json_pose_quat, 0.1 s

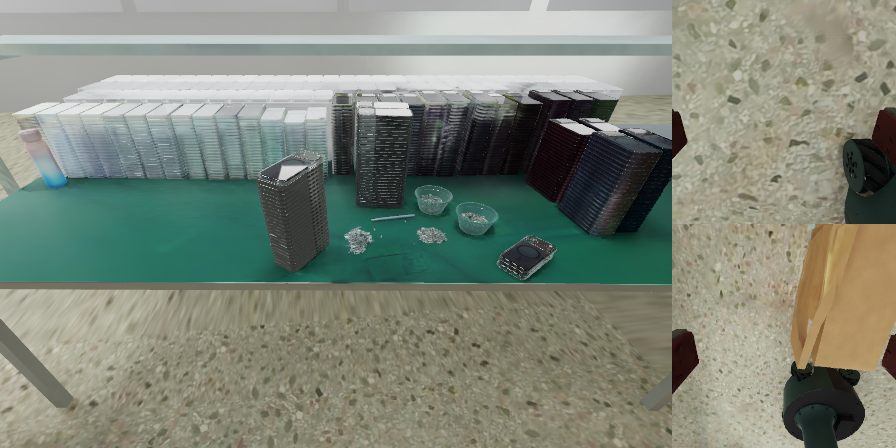R 356 -779 121, 0 0 -100, -99 -13 0, 86. L 363 412 -340, 23 1 -97, -2 -100 -1, 86. Base. Head 0 35. Camera 423 1 555, 82 0 -57, 0 -100 0
{"right": {"position": [0.356, -0.779, 0.121], "rotation": [0.001, -0.751, 0.660, 0.001], "gripper": 0.086}, "left": {"position": [0.363, 0.412, -0.340], "rotation": [0.006, -0.993, 0.010, -0.118], "gripper": 0.086}, "base": [0.000, 0.000, 0.000], "head": [0.000, 0.611]}

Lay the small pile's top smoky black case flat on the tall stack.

{"right": {"rotation": [0.001, -0.752, 0.660, 0.001]}, "base": [0.009, 0.000, 0.012], "head": [0.000, 0.612]}
